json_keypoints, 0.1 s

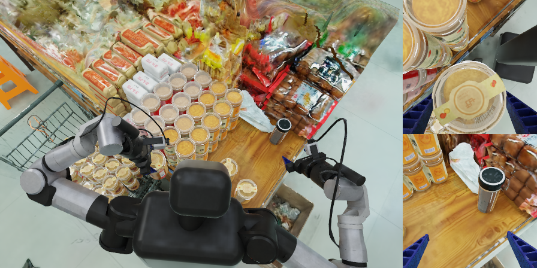R 342 -411 239, 74 32 -59, 39 -92 -1, 103. L 248 173 285, 8 -38 -92, -97 -25 1, 88. Camera -96 -38 1200, 46 3 -89, 8 -100 0
{"right": {"points": [253.4, -449.2, 309.7, 318.0, -353.9, 239.3, 366.7, -467.3, 238.6]}, "left": {"points": [238.1, 218.5, 395.5, 195.6, 160.0, 285.4, 300.6, 186.9, 284.0]}}

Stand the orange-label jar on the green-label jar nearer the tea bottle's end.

{"left": {"points": [207.5, 179.2, 425.4, 189.0, 124.7, 314.8, 253.5, 144.3, 314.9]}}
